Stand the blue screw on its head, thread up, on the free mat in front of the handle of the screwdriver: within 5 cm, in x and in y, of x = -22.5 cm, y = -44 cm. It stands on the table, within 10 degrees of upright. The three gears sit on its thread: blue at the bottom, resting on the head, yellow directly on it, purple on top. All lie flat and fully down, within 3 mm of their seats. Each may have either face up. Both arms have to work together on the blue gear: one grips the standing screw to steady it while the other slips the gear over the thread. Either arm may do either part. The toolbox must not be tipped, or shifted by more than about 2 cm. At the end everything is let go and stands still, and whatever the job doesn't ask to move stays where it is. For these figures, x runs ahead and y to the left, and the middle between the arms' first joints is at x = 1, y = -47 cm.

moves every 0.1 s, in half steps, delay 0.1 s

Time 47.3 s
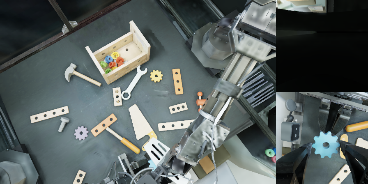C576 R515663224476593474431503573053 L519671228589518543456500590009

R501508503503500499490
R501508503
R499508504
R501506503
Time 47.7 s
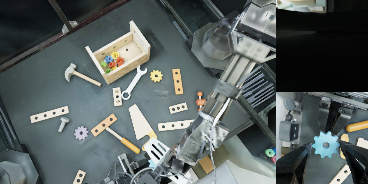C576 R516664225476594474431502573053 L519671228589518543456500590009

R501508503503500499490
R501506503
R501506503
R501506503
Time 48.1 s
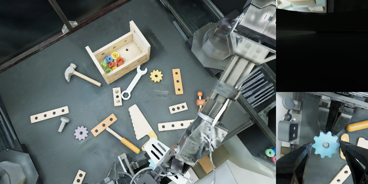C576 R516665225476594475431502573053 L519671228589518543456500590009

R501508503503500499490
R501510503
R500510500
R500512500501498498490
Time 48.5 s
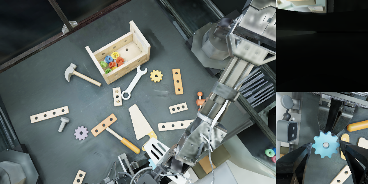C576 R516666225477594475431502573053 L519671228589518543456500590009

R499512502
R499506502
R497502501
R496502502 L500500500500500500515
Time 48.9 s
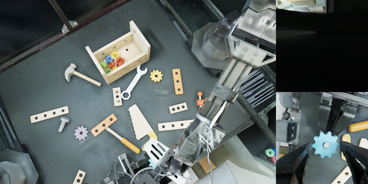C576 R516668225477594476431502572053 L519671228589518543456500590009

R496504502 L500498500500500500515
R496502502 L500494500500500500509
L500492500
L498494496
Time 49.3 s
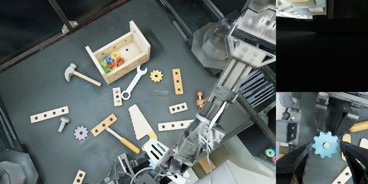C576 R516668225478594476431502572053 L519672228588519543456500590022

L491494496
L490492493
L487492494
L486494493
L485492490
L483492489
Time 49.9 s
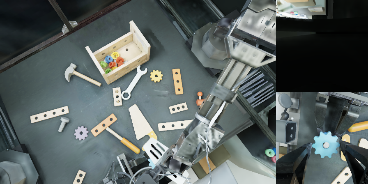C576 R515668225478594476431502572053 L518672228588519543456500590022

L486492488
R503504499 L486492488
R500504500 L488486490
R500504500 L489482491
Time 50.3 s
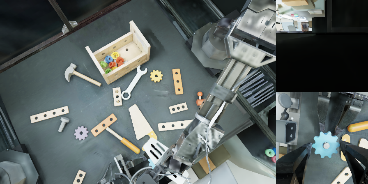C576 R515668225478594476431502572053 L515674228588521543456499590022

R500504500 L493478488500502493500
R500506500 L494476487500502493500
R502508501503502499490 L493474488500500493500
R502510501 L494474487500502493500
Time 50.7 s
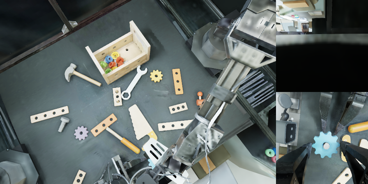C576 R515669225478594476431502572053 L513674227588521543456499590022

R500506500 L495472489500502493500
R501504498 L495470489500500493500
R501506496 L496470488500500493500
R501506496 L494470487501502491500
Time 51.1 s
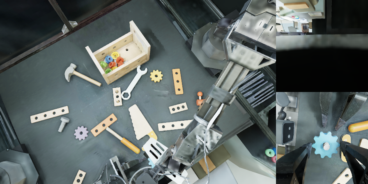C576 R515671225478595477431501572053 L512675226587522543456499590022

R502506497 L495470489501502491500
R501506496 L494470491500500493500
R501510498500500500490 L495470489500502493500
R503512499 L494472487500502493500
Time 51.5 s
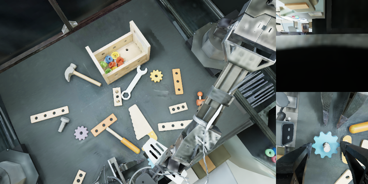C576 R515672225478595477431501572053 L510675225588521543456499590022

R501510498 L495470489500500493500
R503510499501500498490 L498472492500500493500
R503514499 L503472492500502493500
R502514501 L503474495500502493500
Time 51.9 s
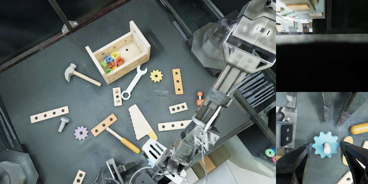C576 R515674225478595477431501572053 L509674224588522543456499590022

R500510500 L503472495500500493500
R501508498 L503472495500500493500
R500510500503500499490 L503480495
R500512500 L502488497
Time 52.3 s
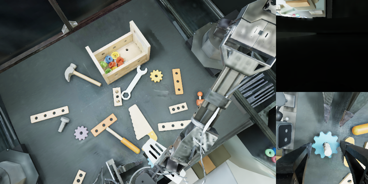C576 R515676225478595478431501572053 L509672224588520543456500590022

R501510498 L501492498
R501506496
R499502494
R501504496
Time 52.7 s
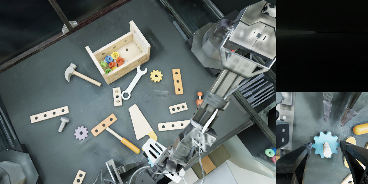C576 R516677225479595479431501572053 L509671224588519543456500590022

R499502497499500502514
R499502497500500500509
R501502498500500500507
hold
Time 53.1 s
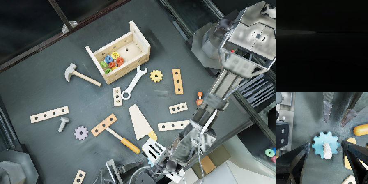C576 R515678225479595479430500572060 L509671224588519543456500590022

R501496496
R501496496
R501496496
R501496496
R501498498
hold
R499496497
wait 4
R499478502 L489492495
R500454500500502500500 L479480488
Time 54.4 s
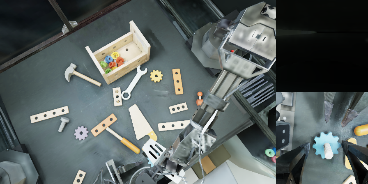C576 R516678225479595479431500572060 L509671223588519543456500590022

R502428508500506500500 L469468482
R500410514499510502500 L464462479
R502414516497510501500 L465468484
R501442539499512502500 L462466482
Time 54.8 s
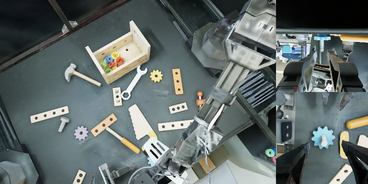C576 R516668227478596481434500575060 L503665220588519543456501590022

R499466564502518501500 L458462480
R500482584504520501500 L457462479
R499494593504522501500 L473478487
R498502594504522501500 L486494496
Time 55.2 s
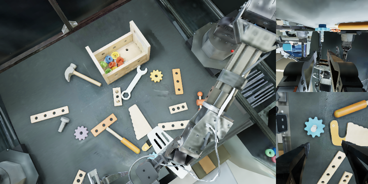C576 R517662236476596484441499581060 L497658217589518543456502590022

R497508596504522501500 L496504502
R501512597504522501500 L498504503
R501512597504522501500 L499504502
R501510597503524499500 L499506502
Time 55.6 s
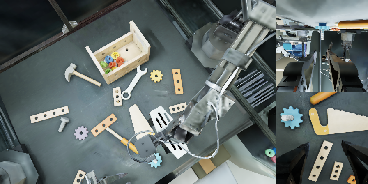C576 R516662251474596488453498588060 L496658217588518543456502590022

R501512597502524501500 L499504502
R500514598502524501500 L499504502
R502514595502524501500
R504516596502526501500
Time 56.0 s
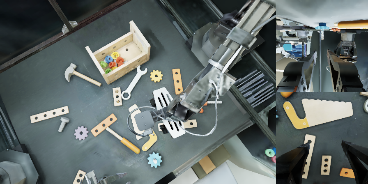C576 R516663266471595492466498594060 L496658217588518543456501590022

R506518597502526501500
R505518599503526499500
R505518599503528499500
R506518597502530501500
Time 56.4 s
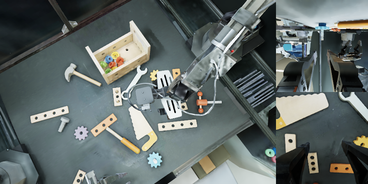C576 R516663281469595495482499598060 L496658217588519543456501590022

R508522594502528501500
R507524591502530501500
R509528588502528501500
R509528578502526501500
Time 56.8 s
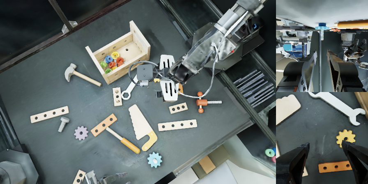C576 R516665295466594500500500600060 L496658217588519543456501590022

R510524554503516499500
R510530543504512498500
R510536535502512497500
R510538535502512497500
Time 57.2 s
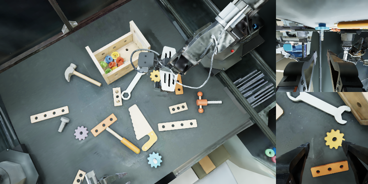C576 R515667303464593502511502599060 L495658217588519543456501590022

R510538533503510495500
R511536531505508496500
R511532527505508496500
R512530525506506494500
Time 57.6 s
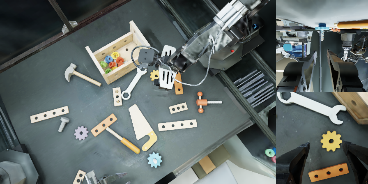C576 R515670306463593503516504599060 L495658217588519543456501590022

R512530525504506493500
R511528527504506493500
R514530526504506493500
R512526522506504494500
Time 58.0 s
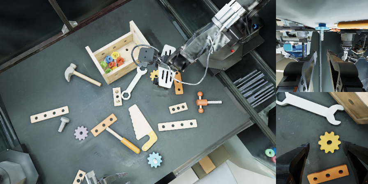C576 R515672307463593504519504598060 L495658217588519543456501590022

R512524518506502494500
R514520519506502494500
R515520517504502493500
R513518516504500493500
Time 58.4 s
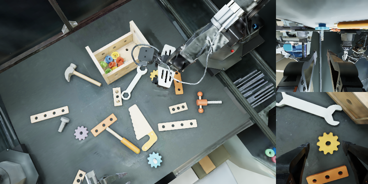C576 R515672308463593504521504598060 L495658217588519543456501590022

R513518516503500495500
R511514512503500495500
R504508508
R502504504
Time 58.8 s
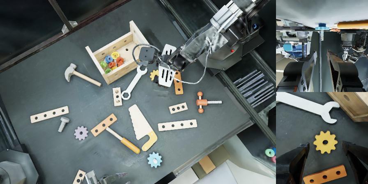C576 R516674310465593506521502598060 L495658217588519543456501590022

hold
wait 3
R502506501
R504514498
R503518499
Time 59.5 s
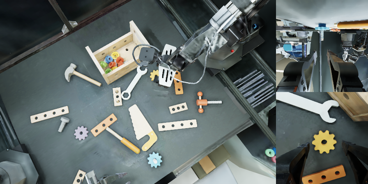C576 R517675310466594506521501598060 L495658217588519543456500590022

R501518498
R498516496
R499514497
R498512496
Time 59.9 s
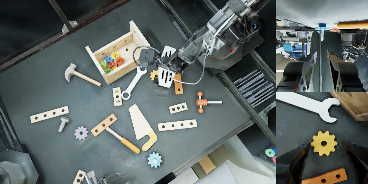C576 R517678310466594506521501598060 L495658217588519543456500590022

R498512496
R501512496
R501510498
R499504497
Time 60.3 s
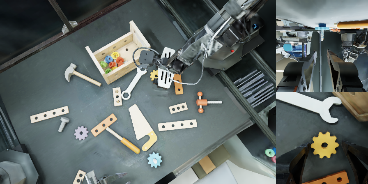C576 R517681310466594506521501598060 L495658217588519543456500590022

hold
hold
hold
hold
R499500497499500502477
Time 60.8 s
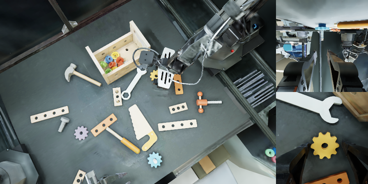C576 R516681310466594506521501598060 L495658217588519543456500590022

R501500498500500500477
R501500498500500500485
R501500498500500500485
R501500498500500500485
R502476494502496501490
R499452490503492502490
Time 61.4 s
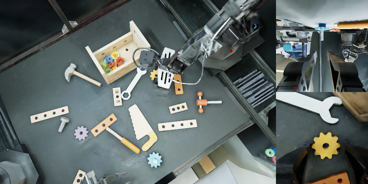C576 R517681310466594506521501598053 L495658217588519543456500590022

R495426463502482501490
R487412439499474502490
R488428420497470501490
R488446413497470501490
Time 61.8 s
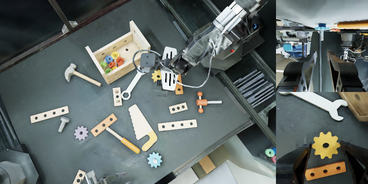C576 R518670304466594504508498600053 L495658217588519543456500590022

R489460419498472499490
R489470419498472499490
R487474415498474499490
R487476410497474501490
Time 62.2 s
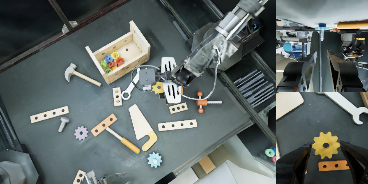C576 R518665290467595499490498599053 L495658217588519543456500590022

R487476407499474502490
R487474407497474501490
R487472407496474502490
R488478435496484502490
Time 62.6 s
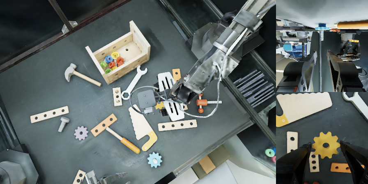C576 R517663276469595494474498596053 L495658217588519543456500590022

R488478435496484502490
R487476425496482502490
R486472412495478504490
R490476436495484504490
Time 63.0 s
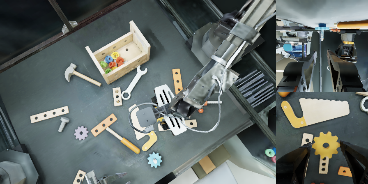C576 R517661264470595491463498593053 L495658217588519543456500590022

R489476433495484504490
R488472423493482503490
R489470411493480503490
R489472433493486503490
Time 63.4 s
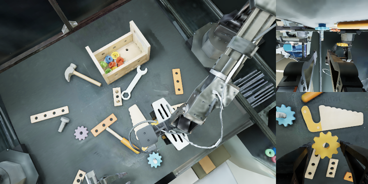C576 R516659253471595487453498588053 L495658217588519543456500590022

R489472433493486503490
R487470425492484504490
R489468411491480503490
R492472432492486502490
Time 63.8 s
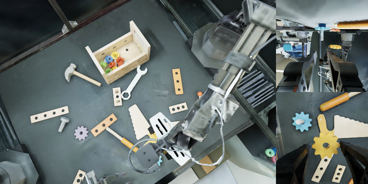C576 R516658242472595483444499583053 L495658217588519543456500590022

R491482437491486503490
R488488437491484506490
R488490435489482505490
R492486440489484505490
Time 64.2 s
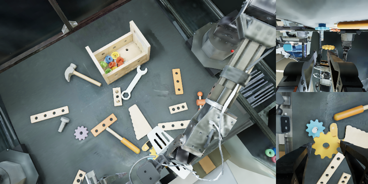C576 R516659232474594479437500577053 L495658217588519543456500590022

R489480455491490503490
R491488470492494504490
R489492481493498503490
R492492483492498504490
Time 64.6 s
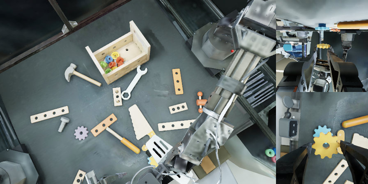C576 R516661227475594476432501574053 L495658217588519543456500590022

R492492487493498503490
R490492489493500503490
R494496494
R494496494
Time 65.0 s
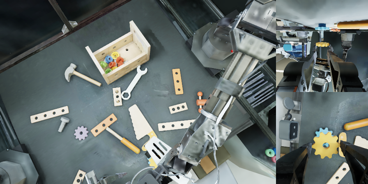C576 R516663226475594475432501573053 L495658217588519543456500590022

R494498494
R493494496
R494488494
R492486495
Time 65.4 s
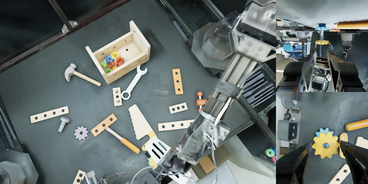C576 R516665226475594475432501573053 L495658217588519543456500590022

R493484496
R493484496
R494484494
R495484497
R495486497
R495486497
R497488498
R496490499
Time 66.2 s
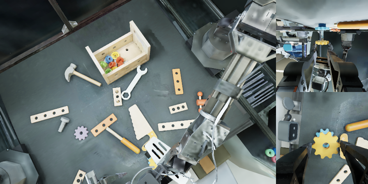C576 R515664225475593474432502573053 L495658217588519543456500590022

R496494499
R498496499
hold
hold
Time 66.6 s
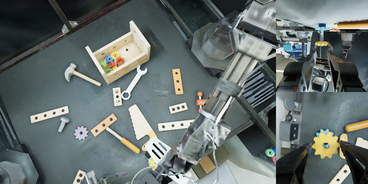C576 R515663225474593474432502573053 L495658217588519543456500590022

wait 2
R498500499
R495500497499500502490
R494502498
R497506498
R500508500502500501490
R499512502
R501514503504500498490
